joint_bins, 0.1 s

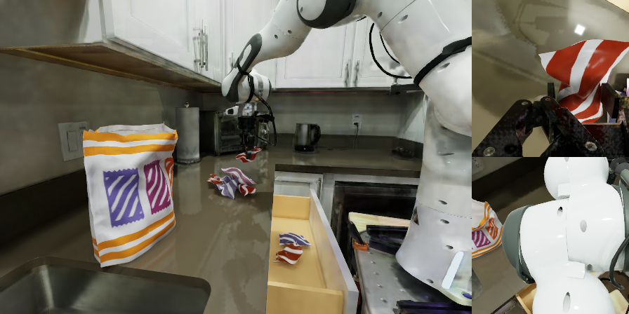R joints -8 34 -31 -99 21 126 -82, 541 -383 108, -1 0 -100, -57 82 0, 55. Camera 237 528 308, 35 -91 -21, -93 -36 1

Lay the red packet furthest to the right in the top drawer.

131 122 125 118 126 132 133 44
